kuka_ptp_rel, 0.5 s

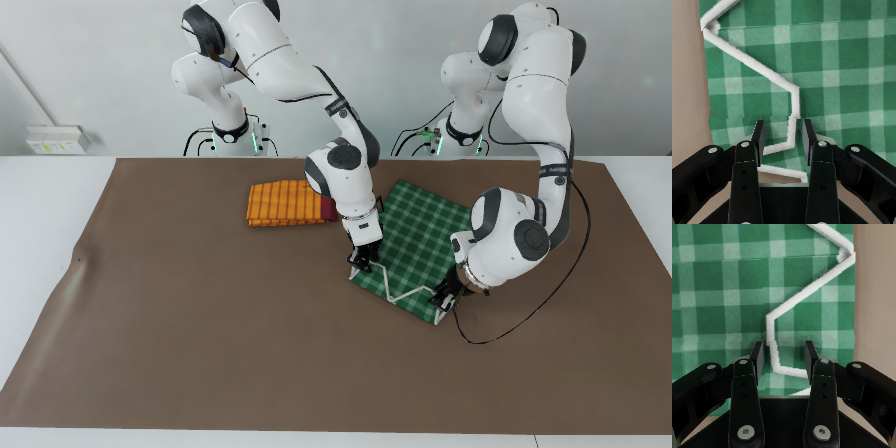R joints 33 30 5 -103 4 147 -23, 555 53 19, 14 23 -96, 85 -53 0, 40. L joints -4 34 -14 -89 -8 118 113, 644 210 19, -15 -23 -96, -84 54 0, 36. Camera 1052 -40 879, -59 0 -81, -1 100 1

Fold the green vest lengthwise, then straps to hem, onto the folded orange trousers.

R: PTP_REL {A1 0.01, A2 -1.24, A3 0.04, A4 0.06, A5 -0.33, A6 -1.18, A7 0.31}
R: GRIP(0.0)
L: PTP_REL {A1 0.00, A2 -0.79, A3 -0.06, A4 0.35, A5 0.26, A6 -1.07, A7 -0.38}
L: GRIP(0.0)
